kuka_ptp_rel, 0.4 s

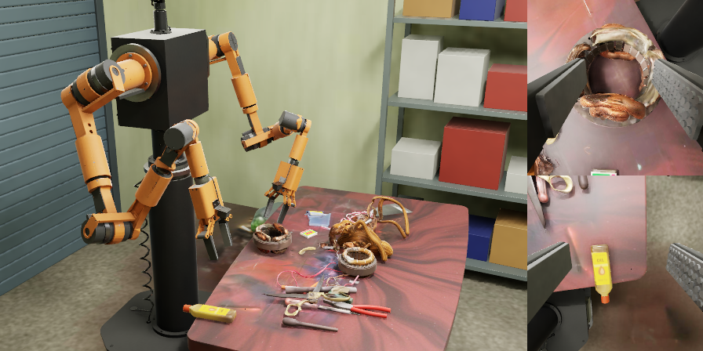R joints 122 -65 -83 -117 29 135 9, 370 -417 226, 25 -2 -97, -6 -100 0, 73. L joints -108 -86 140 -104 -41 98 54, 340 79 109, -21 -40 -89, -90 44 2, 55. Camera 938 -1681 939, -32 88 -34, 94 34 0

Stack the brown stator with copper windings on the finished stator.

L: PTP_REL {A1 2.96, A2 1.18, A3 -1.25, A4 -5.51, A5 -1.14, A6 4.46, A7 6.11}
L: GRIP(55.9)
